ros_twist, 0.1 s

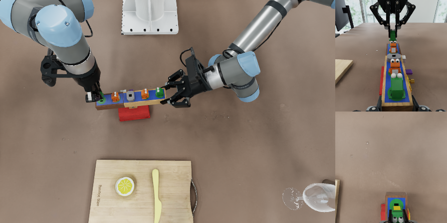R 501 -175 150, 0 2 -100, -100 -6 0, 18. L 484 37 98, 6 -86 -51, -100 -7 -1, 49. Camera 848 10 803, -39 5 -92, 5 100 4

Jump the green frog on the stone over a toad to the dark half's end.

right_twist: {linear: {x: -0.003, y: -0.002, z: -0.009}, angular: {x: 0.00, y: 0.00, z: 0.00}}
right_gripper: {position: 0.000}
left_twist: {linear: {x: 0.000, y: 0.000, z: 0.000}, angular: {x: 0.00, y: 0.00, z: 0.00}}
left_gripper: {position: 0.009}
